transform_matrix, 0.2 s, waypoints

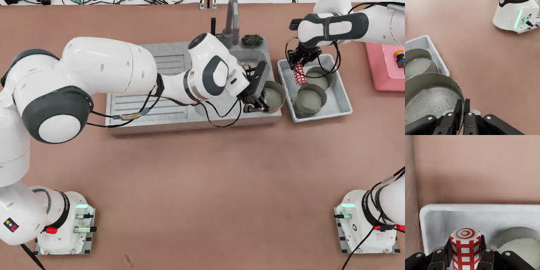R 585 -359 68, -10 7 -99, 16 -98 -8, 38. L 336 -181 177, -24 -66 -71, -92 38 -5, 8. Camera -99 33 1037, 36 1 -93, 0 -100 -1
right matrix: 0.982 0.161 -0.099 0.585 0.168 -0.984 0.065 -0.359 -0.087 -0.081 -0.993 0.068; gripper: 0.038
left matrix: -0.303 -0.922 -0.240 0.336 -0.641 0.384 -0.665 -0.181 0.705 -0.047 -0.707 0.177; gripper: 0.008

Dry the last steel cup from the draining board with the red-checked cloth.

right matrix: 0.979 0.171 -0.112 0.589 0.178 -0.983 0.050 -0.355 -0.102 -0.069 -0.992 0.040; gripper: 0.000
left matrix: -0.305 -0.925 -0.226 0.338 -0.644 0.376 -0.666 -0.185 0.701 -0.058 -0.710 0.175; gripper: 0.000
